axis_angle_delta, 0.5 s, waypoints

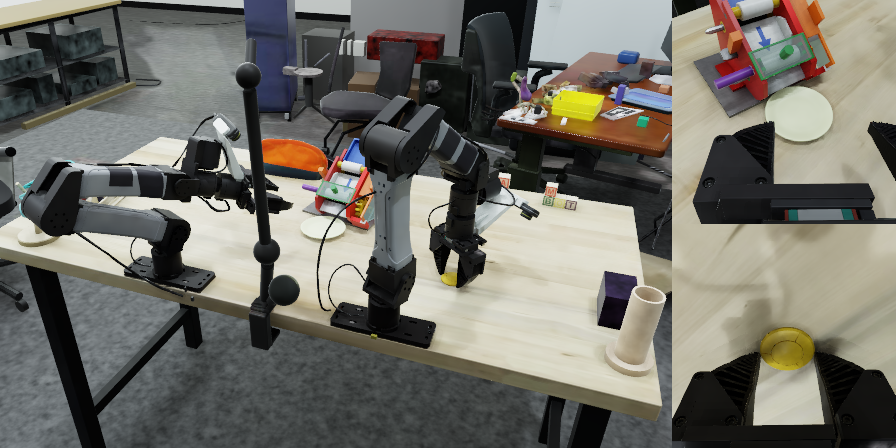R 207 -345 13, 0 1 -100, -63 -78 -1, 52. L 227 78 131, 68 -66 -32, -70 -72 2, 93. Camera -879 -484 740, 81 31 -49, 36 -93 0

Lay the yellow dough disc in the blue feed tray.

right position: 0.0 0.0 0.0; rotation: 0.78 0.13 -0.61 0.1; gripper: 5.7
left position: 0.1 0.0 0.0; rotation: 0.75 0.54 0.39 0.2; gripper: 9.3
